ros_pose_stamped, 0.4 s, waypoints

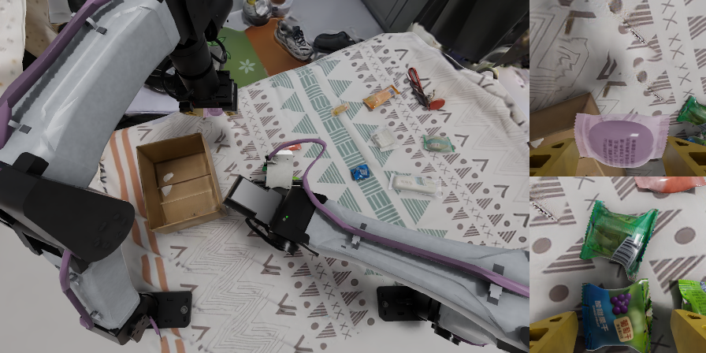R 270 13 37, 56 -3 -83, -1 -100 2, 59. L 407 147 152, 5 -1 -100, -1 -100 1, 52. Camera 138 48 551, 29 -1 -96, -2 -100 1
right_pose: {position: {x: 0.2704, y: 0.0130, z: 0.0368}, orientation: {x: 0.956, y: -0.002, z: 0.294, w: 0.013}}
right_gripper: {position: 0.0595}
left_pose: {position: {x: 0.4067, y: 0.1471, z: 0.1517}, orientation: {x: 1.000, y: -0.003, z: 0.026, w: 0.007}}
left_gripper: {position: 0.0524}

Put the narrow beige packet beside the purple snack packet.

right_pose: {position: {x: 0.3400, y: -0.0489, z: 0.0748}, orientation: {x: 0.963, y: -0.155, z: 0.221, w: 0.007}}
right_gripper: {position: 0.0544}
left_pose: {position: {x: 0.4066, y: 0.1471, z: 0.1516}, orientation: {x: 1.000, y: -0.003, z: 0.026, w: 0.007}}
left_gripper: {position: 0.0505}
